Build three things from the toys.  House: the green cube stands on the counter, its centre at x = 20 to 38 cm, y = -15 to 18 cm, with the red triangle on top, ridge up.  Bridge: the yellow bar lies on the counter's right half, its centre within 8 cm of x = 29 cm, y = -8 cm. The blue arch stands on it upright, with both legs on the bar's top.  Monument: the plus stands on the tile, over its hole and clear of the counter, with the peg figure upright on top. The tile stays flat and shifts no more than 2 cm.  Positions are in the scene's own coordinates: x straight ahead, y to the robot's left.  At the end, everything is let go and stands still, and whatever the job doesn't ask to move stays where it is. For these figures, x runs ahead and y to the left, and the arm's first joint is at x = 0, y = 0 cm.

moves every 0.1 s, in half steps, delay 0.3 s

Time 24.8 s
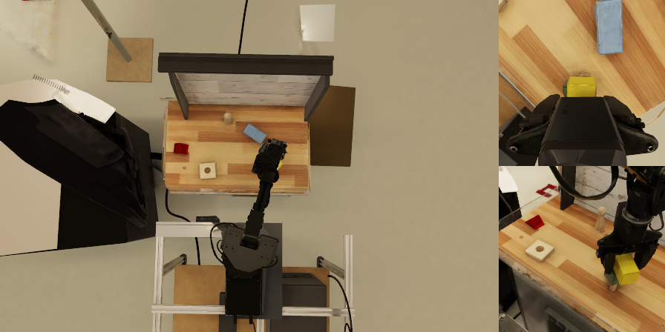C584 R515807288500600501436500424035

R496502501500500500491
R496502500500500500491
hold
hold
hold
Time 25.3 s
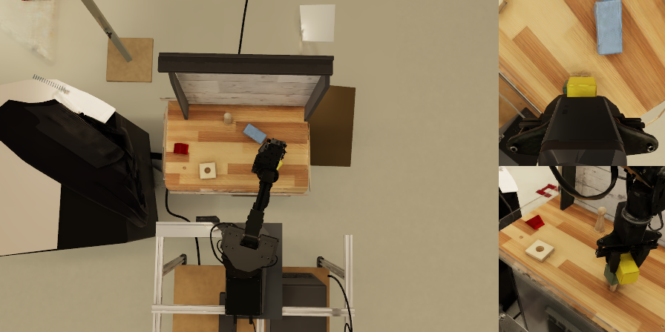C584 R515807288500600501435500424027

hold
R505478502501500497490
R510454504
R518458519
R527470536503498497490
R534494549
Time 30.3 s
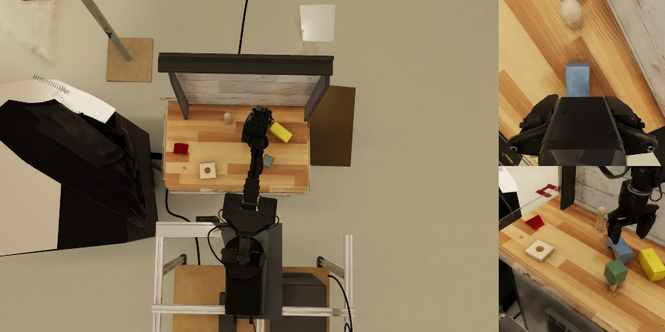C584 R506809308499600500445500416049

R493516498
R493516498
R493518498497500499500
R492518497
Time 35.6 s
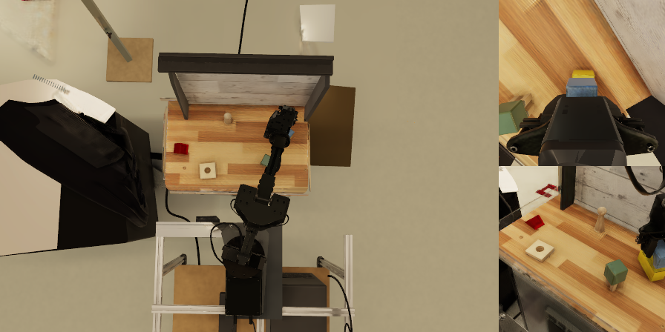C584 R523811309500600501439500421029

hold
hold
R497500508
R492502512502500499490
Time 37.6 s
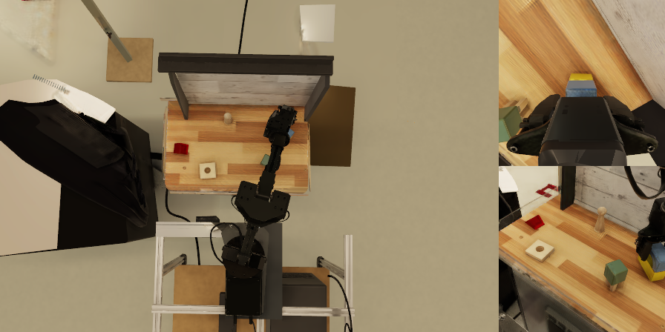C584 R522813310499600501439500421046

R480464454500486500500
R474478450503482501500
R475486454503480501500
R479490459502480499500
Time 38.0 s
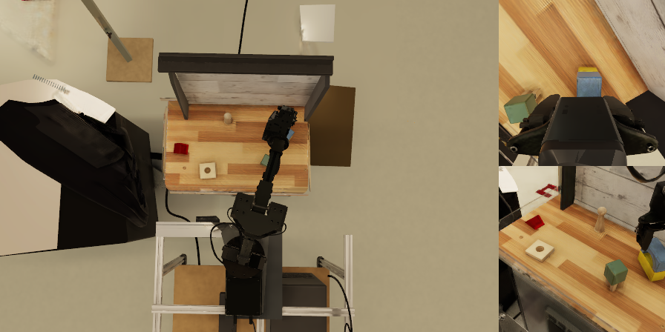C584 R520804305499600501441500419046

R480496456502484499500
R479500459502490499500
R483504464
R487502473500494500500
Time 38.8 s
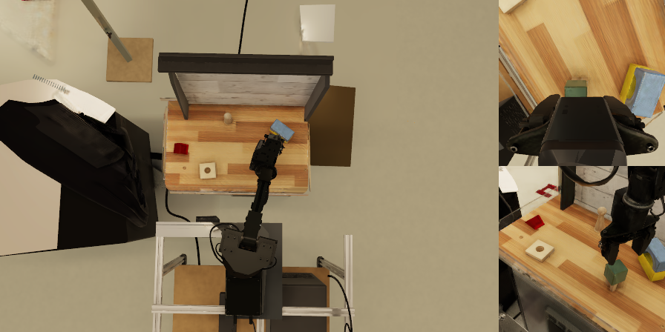C584 R513803290499600500455500411046

R497514493
R498516494
R498514494
R498510494
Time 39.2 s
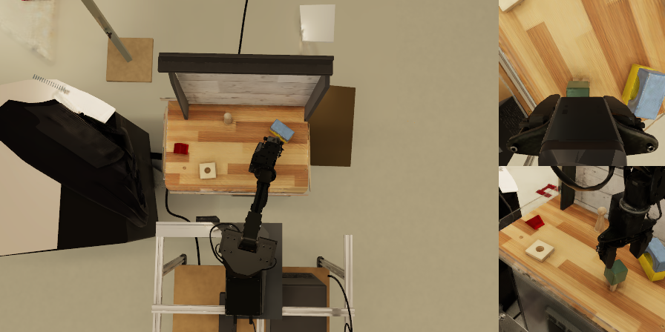C584 R513805289500600501455501411046

R499504498
hold
hold
R499514498
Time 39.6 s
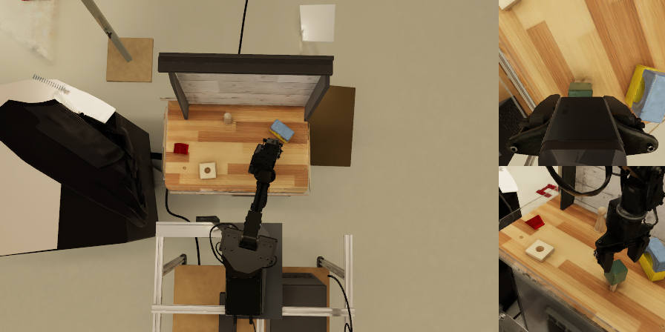C584 R513806289500600501455501411046

R499522498
R499524496
R499518498
R499518498
R499518498
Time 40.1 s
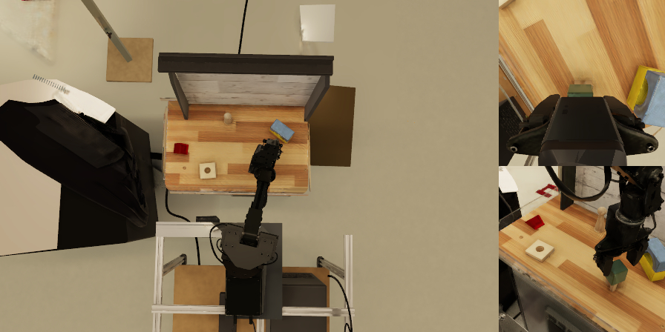C584 R513809289500600501455501411046

R499516498
R499516498498496501500
R499510498498496501472
R499504498500500500472
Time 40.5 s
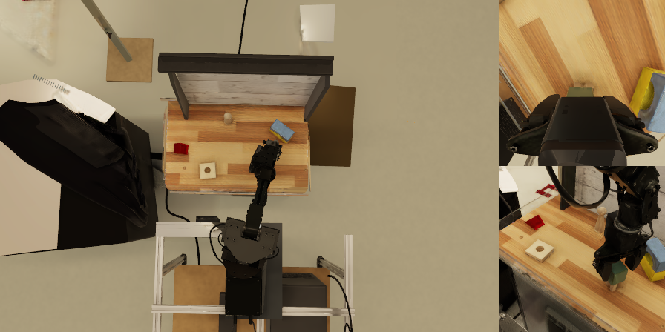C584 R513813289500600501455501411046

R499500498500500500484
R500500500500500500490
R500500500500500500490
R500500500500498500490
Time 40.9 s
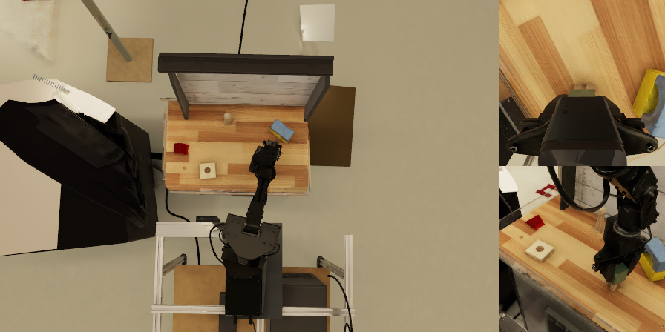C584 R513814289500600500456500410029

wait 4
R503478503502502499490
R509456505
R490458508
R472464516506502498490
R454492510501500497490
R448514505497500499490
R447526506
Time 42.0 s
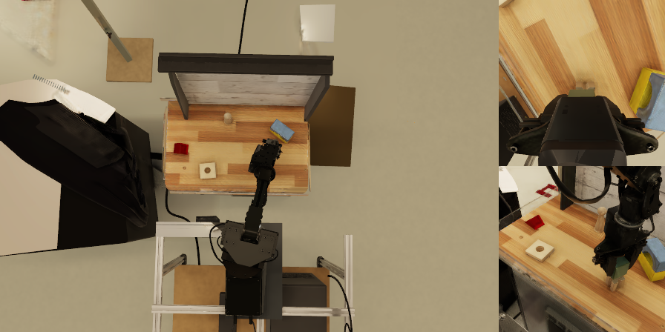C584 R511809289500600500455500411029

R452526510
R459524505
R469518504
R482520503
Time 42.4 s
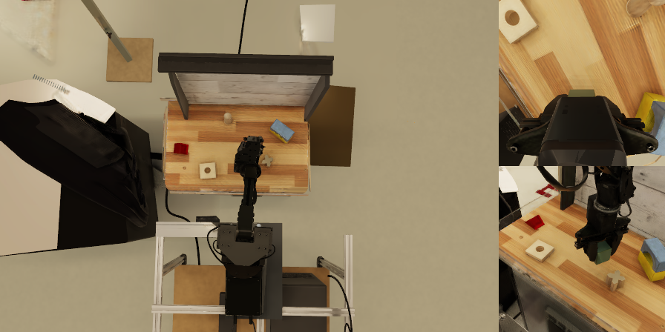C584 R500811291500600501454500411029

R490522502501500502490
R493520498
R495518498
R496516500
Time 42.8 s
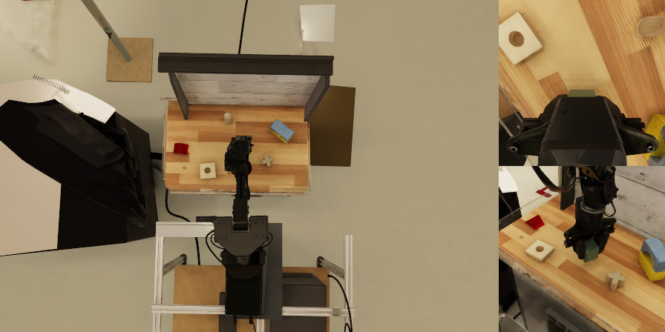C584 R496815292500600501455501411029

R496514500
R496512500
R498510501
R498508501
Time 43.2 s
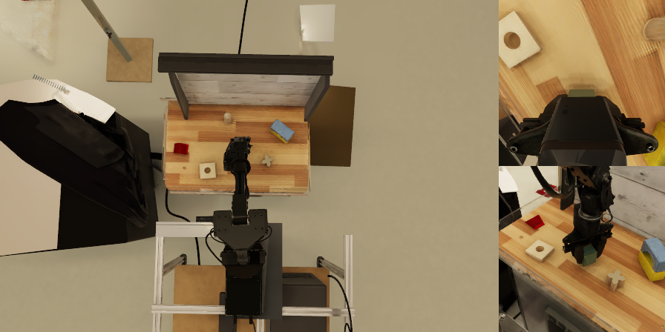C584 R495818292500600501456501410029

R500506500498502501518
R500504500498502501518
R500502500500502500513
hold
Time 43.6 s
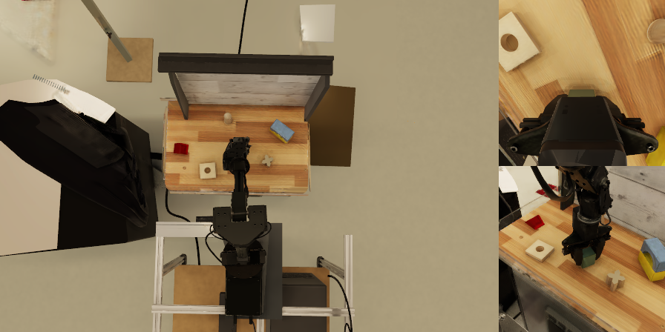C584 R495820292500600501456501410033

hold
hold
hold
R504472505
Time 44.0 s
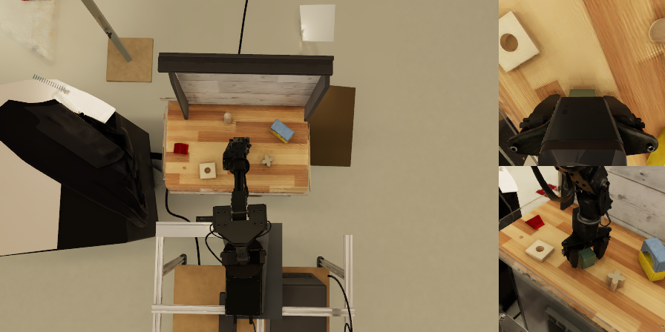C584 R495820292500600501456500410046

R506444510504500499500
R488442509
R468446513506496498500
R444470509500486500500
R430486513500482500500
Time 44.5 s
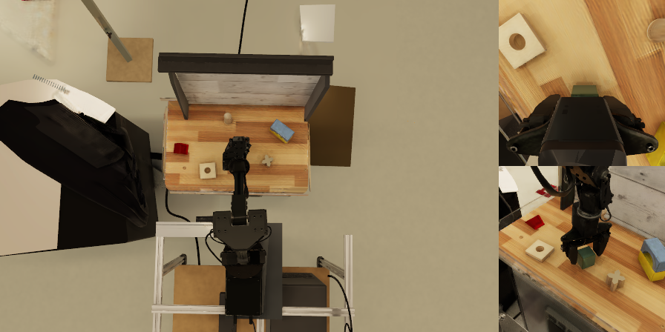C584 R494814292500600500454500411046

R431494510497484499500
R430496508497482499500
R429500511499478498500
R449500507499484498500
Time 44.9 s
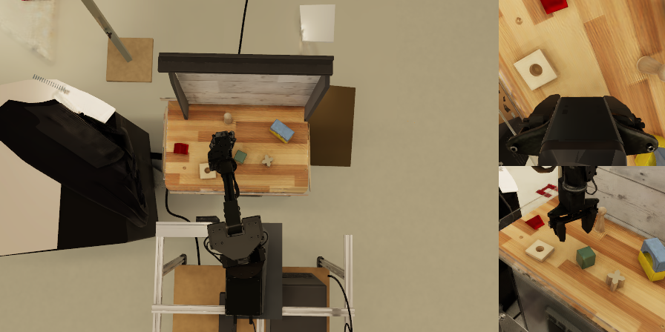C584 R480809295499600502463501407046

R455500505497480499500
R449498507497474499500
R447500508499472498500
R451502507499474498500
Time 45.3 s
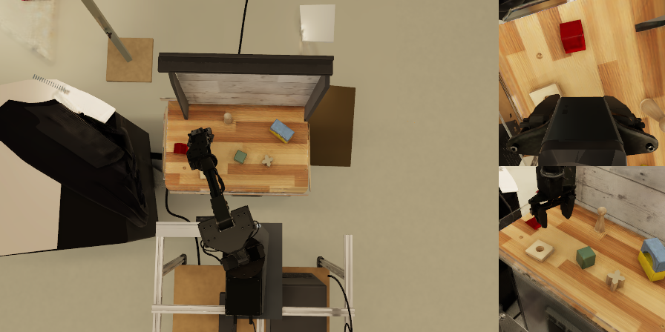C584 R470809296499600501472501404046

R455506505499484498500
R459510505499492498500
R465510505
R474510504
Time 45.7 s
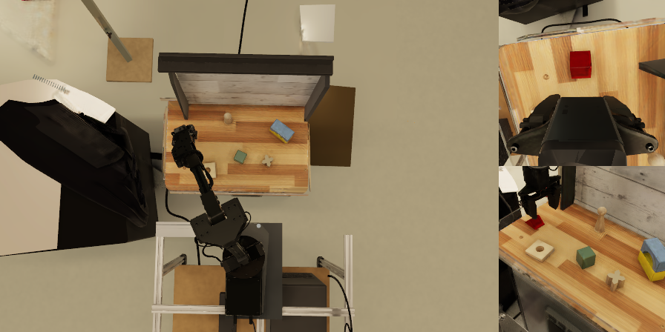C584 R460809298498600501488501401046

R486506503
R493508503
R497512503
R494514502500498500500
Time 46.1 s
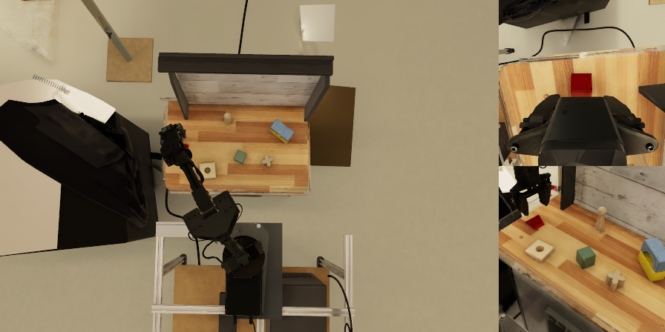C584 R454811298498600501490501401046

R495514504
R495514504
R493512505503498501500
R493508505
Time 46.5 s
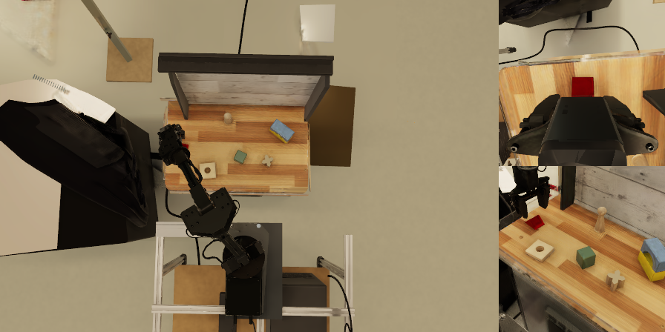C584 R454814298499600500490499401046

R497504503
hold
hold
hold
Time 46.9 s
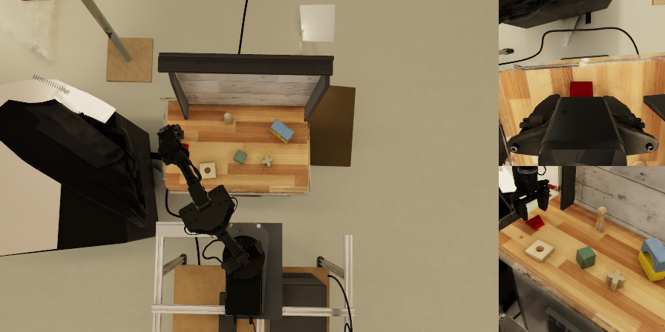C584 R453816299499600500490500400046

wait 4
R502510499
R503518497
R506520493497502497500
R506518493
R506518493
R506518493
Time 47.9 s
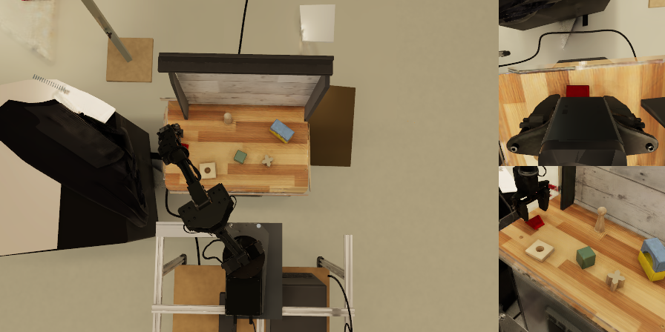C584 R452817300498600502490502400046

R508518493
R508516493
R506510493497500497472
R505504496497500497472
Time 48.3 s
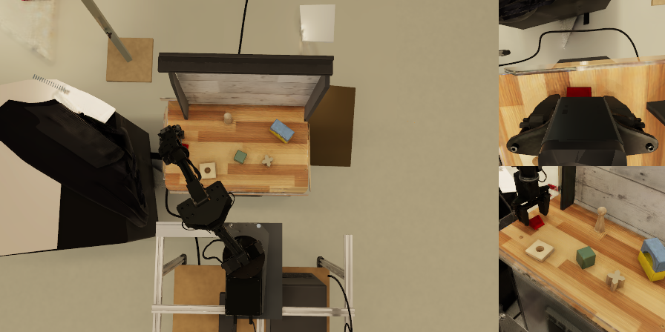C584 R453821299498600501490501401046

R505502496499500498484
R503502497499500498491
R505502496497500499491
R503502497499500498491
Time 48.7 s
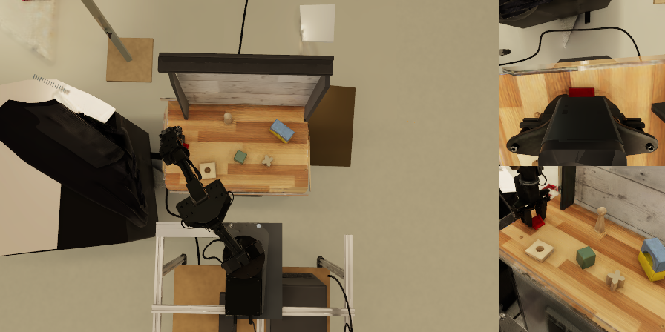C584 R453821299498600501490501401028

hold
hold
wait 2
R501478502
R502456506503502501490
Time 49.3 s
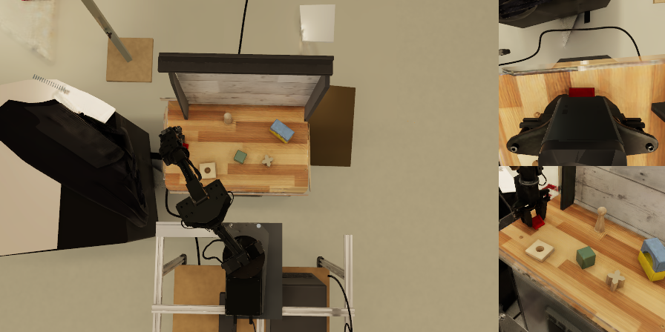C584 R453821299499600501490501401028

R520450501501502502490
R538450498501504502490
R556464495501512502490
R568472497504518505490
R561478497504516505490
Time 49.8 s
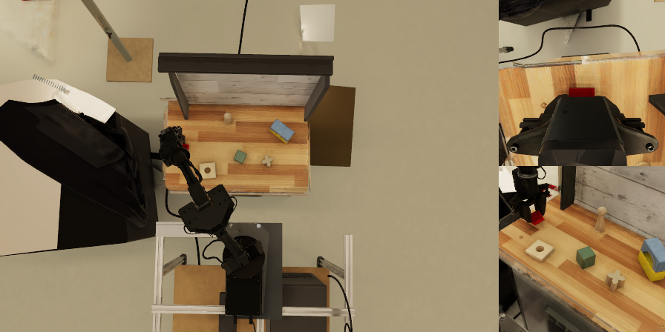C584 R456815297500600500490500401028

R561478497503518503490
R565480496503520503490
R551484497503514503490
R544484498503516503490
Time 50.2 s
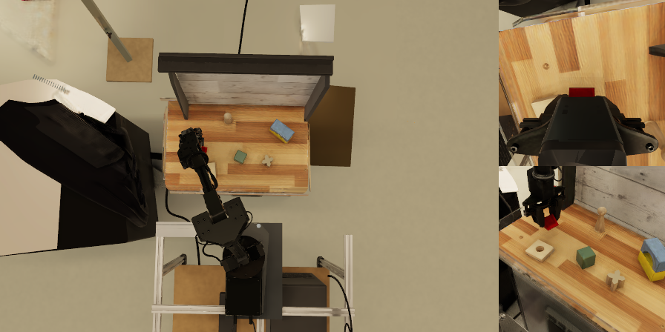C584 R469812295500600499479499402028

R551484493501520502490
R553484494501524502490
R546486497501526502490
R545492499503518503490
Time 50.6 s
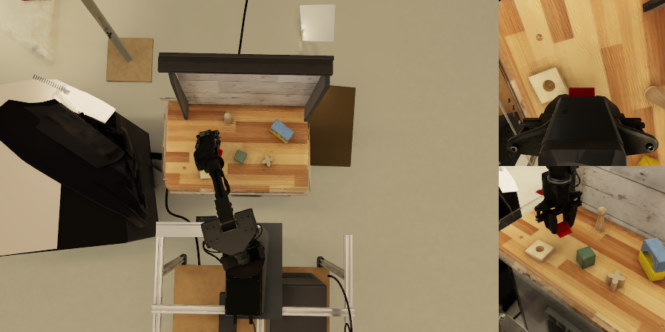C584 R480809293500600499468499405028

R544496498505508502490
R539498500504504500490
R529496503
R517504504
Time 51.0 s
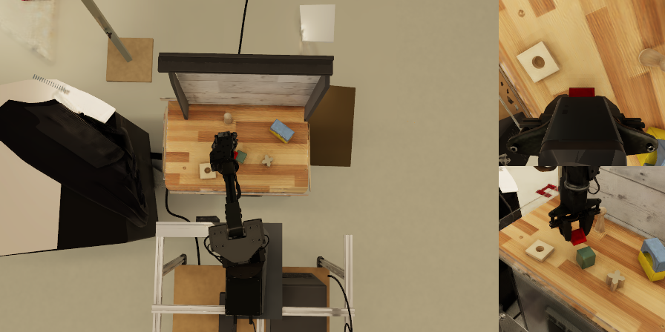C584 R490809292500600499458499409028

R510510503
R505512502
R505512502
R506512504
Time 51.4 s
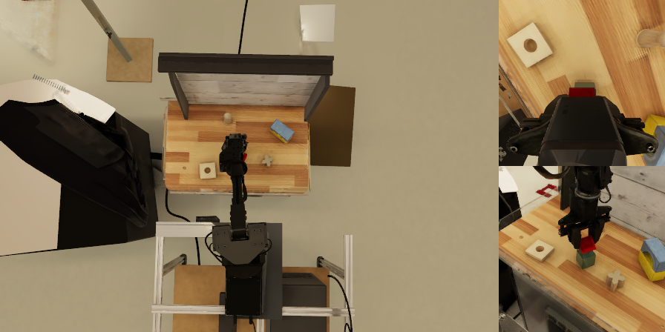C584 R493809292500600501458501409028

R505514502499502503490
R505512502
R502506506
R500500504
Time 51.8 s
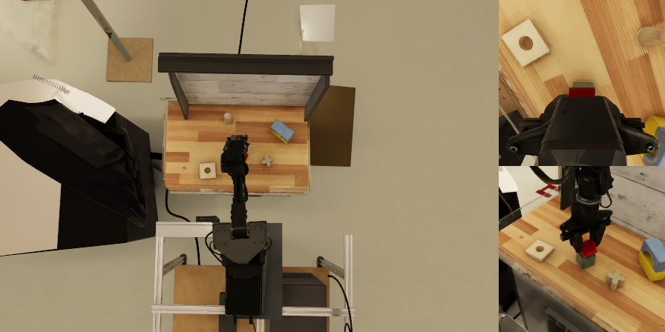C584 R494812292500600501458501409028

R500500504
R500500504
R500498504
R500498504
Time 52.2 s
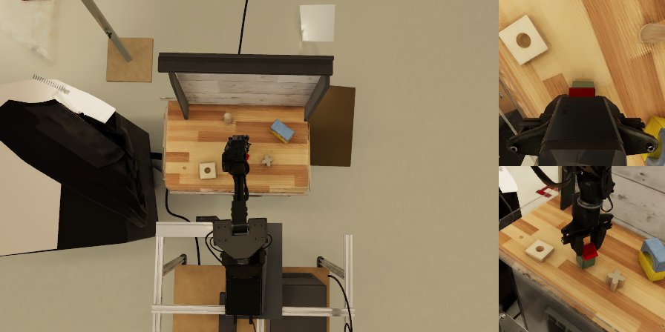C584 R495812292500600500458500409028

hold
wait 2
R498504501
R494508500500504500490
R495508498497502499518
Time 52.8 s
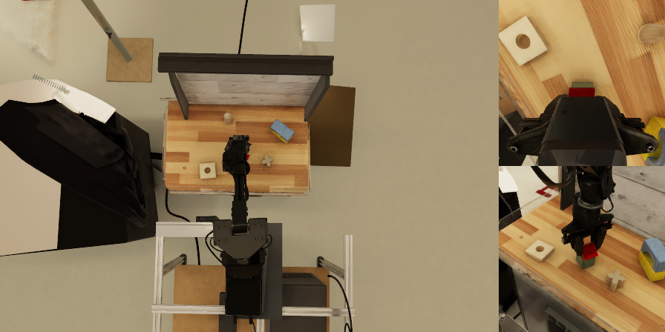C584 R495812292500600501457500410028

R497506499497500499518
R499502498500500500512
hold
hold
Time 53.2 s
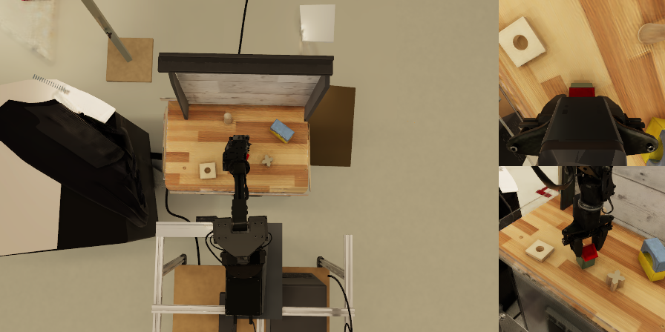C584 R495814292500600500457500410043

hold
R502474499
R506448504503500497500
R519446503
R529450502504498499500
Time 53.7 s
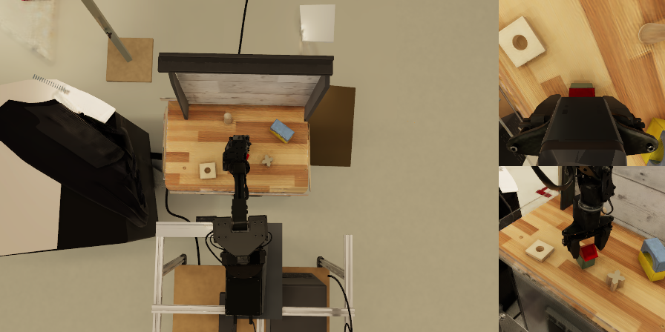C584 R495812291500600499457499410044

R545480493
R553504492500502500500
R558518490
R554520489
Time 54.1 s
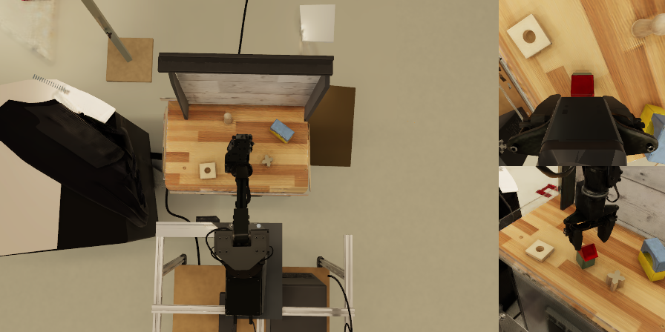C584 R499806291499600501457500410044

R546518490497502499500
R536516492
R522510496
R512512497
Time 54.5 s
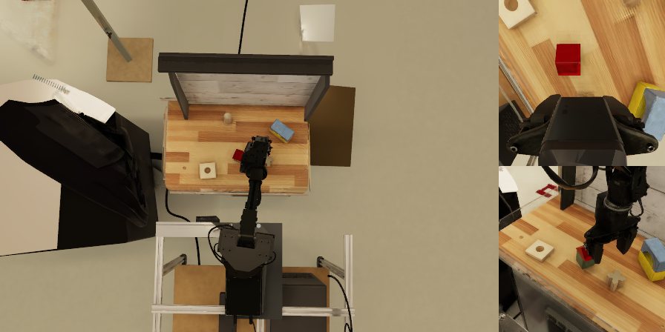C584 R509808290500600501456501410044

R508518499
R507520497498500501500
R507518497
R507516497
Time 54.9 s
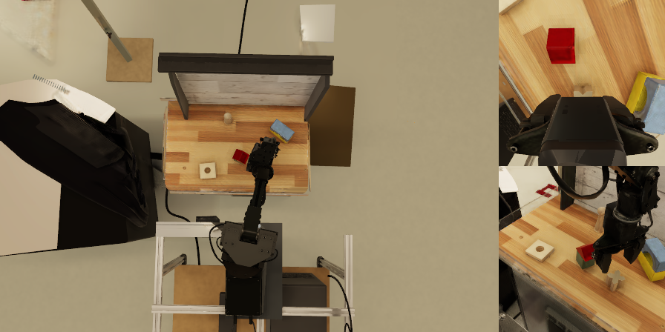C584 R512810290500600501456501410044

R506516498
R506516498500502500500
R505512496
R503504497
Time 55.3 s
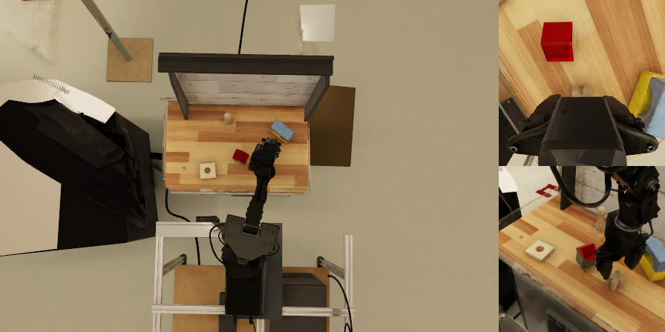C584 R513813290500600501455500410044

hold
hold
hold
R502512499
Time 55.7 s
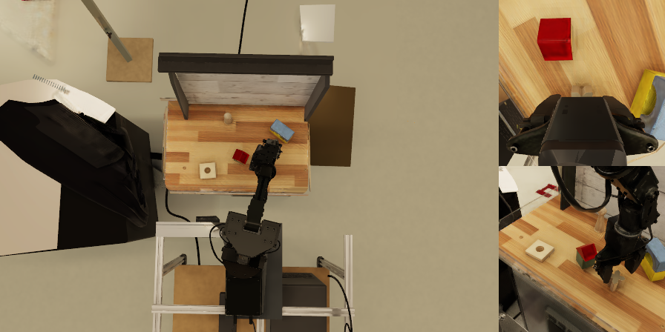C584 R513814290500600501455501411044

R502520499
R500524496
R501520497
R501518497
R499516498
R499516498
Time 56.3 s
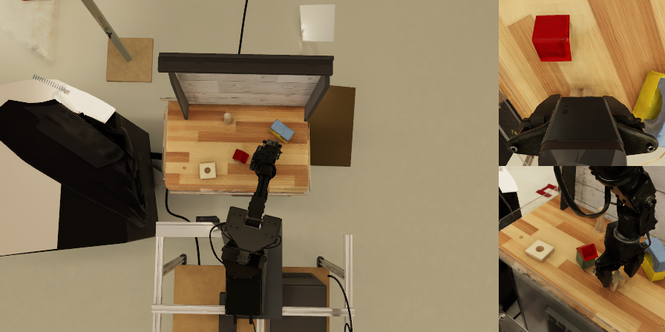C584 R513818289500600501455501411044

R499514498
R499510498498502501470
R499504498498500501470
R499502498500500500482
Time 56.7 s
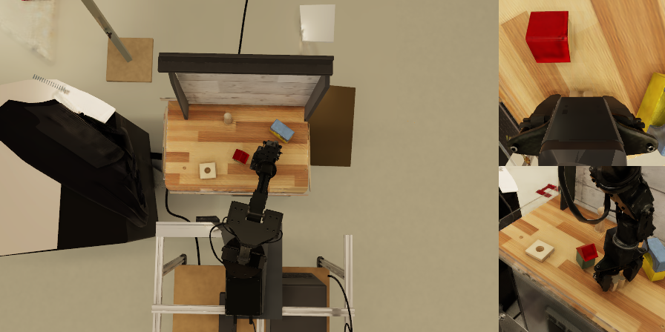C584 R514821289500600501455501411044

R500500500500500500490
R499502498500500500490
R500502500500500500490
hold
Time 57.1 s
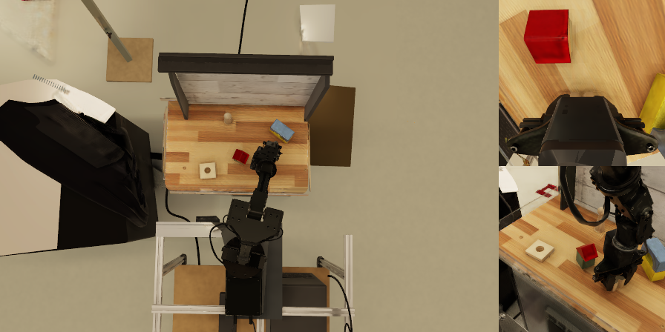C584 R513821289500600499455499411025

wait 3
R503480501
R504458505501500497490
R503442503
R504432505
R493414505
R484400502
R460430501
R437466493504496499490
